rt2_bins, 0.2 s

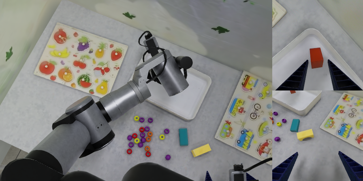R 255 -217 82, 61 36 -71, 51 -86 0, 103. L 517 116 32, 38 20 -90, 71 -69 15, 50. Camera 124 33 1119, 24 11 -96, 41 -91 0

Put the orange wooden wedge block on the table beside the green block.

0 128 128 128 128 128 128 0 128 129 124 129 128 128 139
